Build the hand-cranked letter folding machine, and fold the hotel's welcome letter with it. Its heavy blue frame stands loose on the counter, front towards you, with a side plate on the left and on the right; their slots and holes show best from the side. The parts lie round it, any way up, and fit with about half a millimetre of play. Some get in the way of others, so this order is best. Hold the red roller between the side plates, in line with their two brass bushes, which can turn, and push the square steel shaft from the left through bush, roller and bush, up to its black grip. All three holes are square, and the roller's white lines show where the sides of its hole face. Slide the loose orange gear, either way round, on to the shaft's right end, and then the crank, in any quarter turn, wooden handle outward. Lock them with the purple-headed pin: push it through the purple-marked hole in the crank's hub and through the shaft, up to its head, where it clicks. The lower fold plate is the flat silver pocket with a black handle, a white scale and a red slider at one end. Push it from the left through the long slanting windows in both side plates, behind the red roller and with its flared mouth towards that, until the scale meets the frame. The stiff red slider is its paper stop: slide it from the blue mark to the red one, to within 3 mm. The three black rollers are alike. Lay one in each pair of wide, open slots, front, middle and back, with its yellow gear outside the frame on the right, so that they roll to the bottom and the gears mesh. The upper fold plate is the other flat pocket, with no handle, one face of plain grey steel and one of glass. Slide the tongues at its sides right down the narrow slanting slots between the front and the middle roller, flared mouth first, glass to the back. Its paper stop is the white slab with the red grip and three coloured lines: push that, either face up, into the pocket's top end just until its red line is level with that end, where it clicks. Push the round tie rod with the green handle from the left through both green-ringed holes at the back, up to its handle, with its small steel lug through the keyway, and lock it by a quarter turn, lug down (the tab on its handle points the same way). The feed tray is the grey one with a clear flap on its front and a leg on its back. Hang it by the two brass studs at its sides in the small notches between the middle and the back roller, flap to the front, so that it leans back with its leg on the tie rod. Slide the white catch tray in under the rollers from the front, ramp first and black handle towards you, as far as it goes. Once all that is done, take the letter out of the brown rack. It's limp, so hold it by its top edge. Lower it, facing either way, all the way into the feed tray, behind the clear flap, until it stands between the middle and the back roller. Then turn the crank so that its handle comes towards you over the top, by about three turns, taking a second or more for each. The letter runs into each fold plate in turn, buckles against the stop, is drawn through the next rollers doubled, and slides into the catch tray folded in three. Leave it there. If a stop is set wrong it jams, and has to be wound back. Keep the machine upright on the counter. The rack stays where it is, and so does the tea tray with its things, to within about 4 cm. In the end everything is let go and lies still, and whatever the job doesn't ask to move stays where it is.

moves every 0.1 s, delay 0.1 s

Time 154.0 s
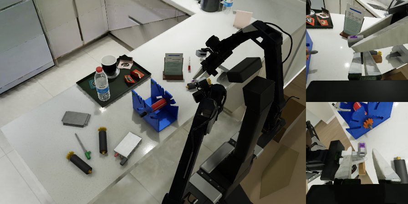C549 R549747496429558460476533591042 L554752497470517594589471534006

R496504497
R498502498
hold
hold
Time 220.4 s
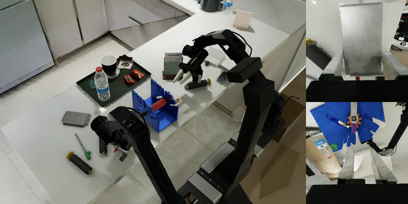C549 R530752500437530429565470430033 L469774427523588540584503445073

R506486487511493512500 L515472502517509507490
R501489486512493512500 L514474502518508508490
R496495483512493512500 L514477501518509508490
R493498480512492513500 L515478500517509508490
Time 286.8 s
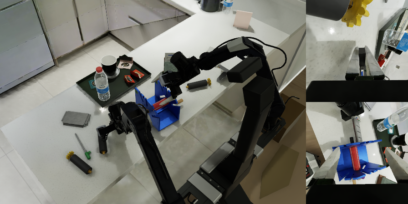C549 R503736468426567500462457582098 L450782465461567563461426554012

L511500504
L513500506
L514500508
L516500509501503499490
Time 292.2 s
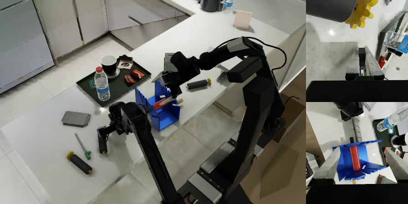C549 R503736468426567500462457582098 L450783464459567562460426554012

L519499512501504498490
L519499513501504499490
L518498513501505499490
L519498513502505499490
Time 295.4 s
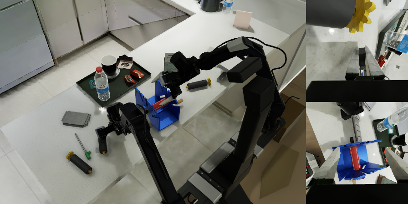C549 R503736468426567501465460585098 L449783464462567564461426554012

R491515503492516500500
R491516502492516500500
R491515499491515500500
R491514501491515500500
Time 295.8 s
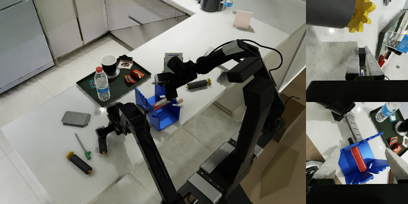C549 R500742470428568511488472595098 L449783464462567564461426554012

R490513502492515501500
R490514501492516500500
R490514500491515500500
R490514500491515500500
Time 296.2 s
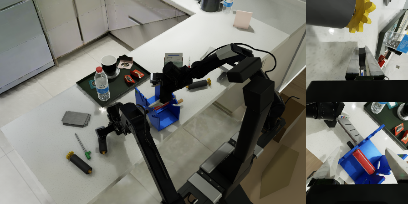C549 R496747472430569519511485598098 L449783464462567564461426554012

R491514502491516500500
R491514501492515500500
R491514501492515499500
R491514501491515499500
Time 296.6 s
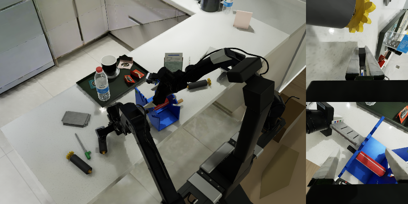C549 R493752474435571525532497595098 L449783464462567564461426554012

R491513501492514500500
R492511501494512500500
R494508499495509500500
R496504498497504500500
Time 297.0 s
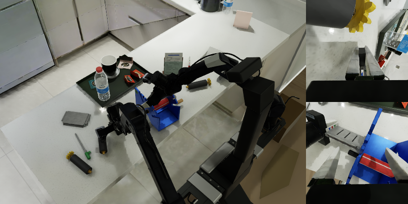C549 R490757475440575529550507586098 L449783464462567564461426554012

R496503499497504500500
R496504500496507500500
R496507500496507500500
R496508500496507499500
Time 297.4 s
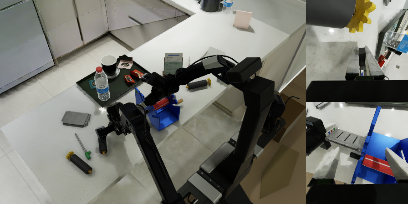C549 R489758475442576530558512581098 L449783464462567564461426554012

R497506500498505499500
R497502499
R499500498
R500499498
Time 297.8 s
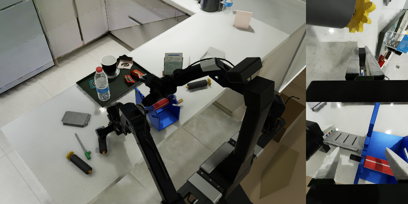C549 R488760476445577531562513577098 L449783464462567564461426554012

R500500498
R500499498
hold
hold
hold
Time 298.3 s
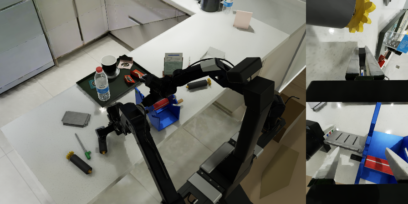C549 R488760475445577531562513577098 L449783464462567564461426554012

hold
L501499500497500499490
L502499500493499498490
L501497502495499499490
L501496504
L500498502
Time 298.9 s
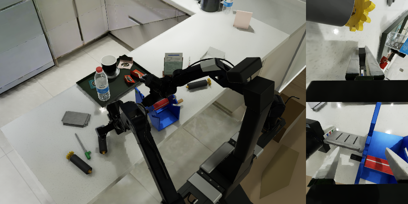C549 R488760475445577531562513577098 L449783464462571559459430558012

hold
hold
hold
L502501501
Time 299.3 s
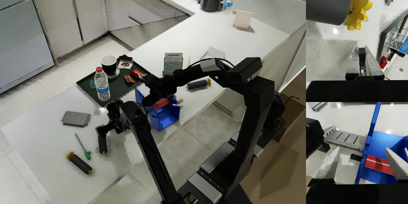C549 R488760475445577531562513577098 L449782464462571559459430558012

L503501502
L505501502
L505501502
L504502502
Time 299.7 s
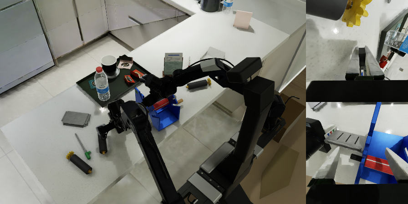C549 R488760475445577531562513577098 L450782465462571559459430558012

L504502502
L505501503
L505501503
L505500503
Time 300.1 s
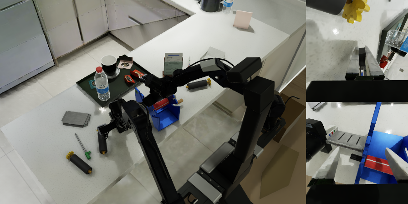C549 R488760475445577531562513577098 L451783465462571559459430558012

L506500504
L506500504
L504500503
L504500503
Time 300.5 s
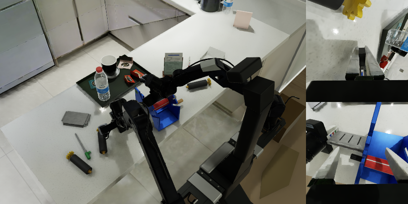C549 R488760475445577531562513577098 L452783465462571559459430558012

L503500503
L503500502
L503500502
L502500502
L502500501
L502500501
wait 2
L503501502
L504501502
L506501503
L507501504
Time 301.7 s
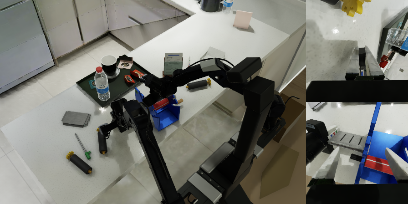C549 R488760475445577531562513577098 L453783466462571559459430558012

L508501505
L508500505
L506500504
L505501503
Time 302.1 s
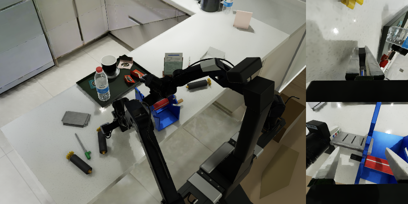C549 R488760475445577531562513577098 L454783467461571559459430558012

L504501502
L503500502
L503500502
L503500501
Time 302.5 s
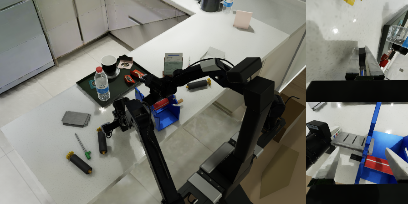C549 R488760475445577531562513577098 L455783468462571559459430558012

L502500501
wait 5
R500485499502496500500
R501470499505491500500
R500466499504491502500
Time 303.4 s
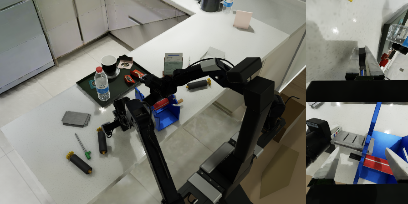C549 R489759475445578531559510580098 L455783468462571559459430558012

R502470498505489503500
R506480498508485501500
R510489497509484500500
R511492497509484500500
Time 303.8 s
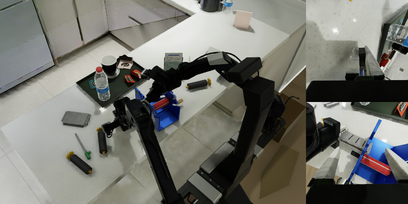C549 R490748474438574527542502591098 L455783468462571559459430558012

R511492497509484500500 L506500504
R510490498508484500500 L512500509
R510490499508484500500 L516500512
R510490499509485501500 L515501511
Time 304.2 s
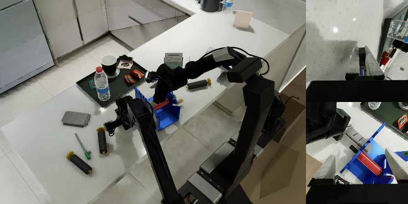C549 R494745471432571520515487598098 L460782471463571560460430558012

R510490499509485501500 L511502509
R510491498509484500500 L511502509
R510491499508484500500 L511502509
R509491499507486501500 L509502508
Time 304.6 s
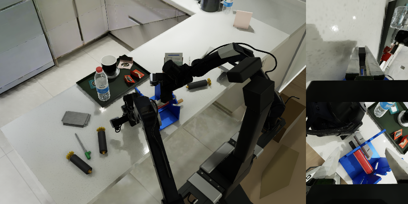C549 R497742469429569513494476597098 L466782475463571560460430558012

R506492501505491501500 L505502505
R505493501505491501500 L500502502
R506494500506490500500 L497502499
R506493500506491500500 L496502498
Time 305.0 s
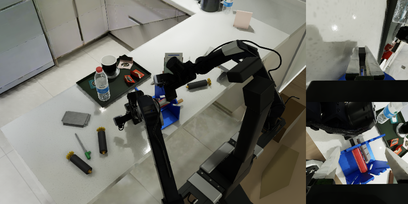C549 R500740468427568507478467592098 L469782478463571560460430559012

R506492500505491501500 L496501498
R506493499505490501500 L495501498
R506494501505491500500 L495502498
R504495501504493500500 L495502498
